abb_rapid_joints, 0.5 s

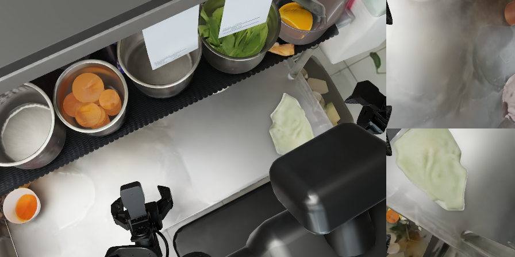R joints 4 -99 61 -130 -61 2 -16, 209 -312 87, 39 29 -87, 58 -82 -2, 94. L joints 49 35 14 -145 45 50 18, 269 270 109, 60 -11 -79, -18 -98 0, 94. Camera 105 194 1273, 21 -11 -97, -45 -89 0
T_ROB_R: MoveAbsJ [4.2,-98.8,60.9,-130.1,-61.5,1.8,-15.8], vmax, fine, tool0;
T_ROB_R: g_MoveTo 93.6;
T_ROB_L: MoveAbsJ [49.1,35.2,13.5,-144.8,44.7,50.2,17.7], vmax, fine, tool0;
T_ROB_L: g_MoveTo 94.1;

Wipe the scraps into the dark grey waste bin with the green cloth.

T_ROB_R: MoveAbsJ [4.9,-104.4,64.7,-132.8,-68.0,-3.0,-20.1], vmax, fine, tool0;
T_ROB_R: g_MoveTo 93.7;
T_ROB_L: g_MoveTo 93.9;
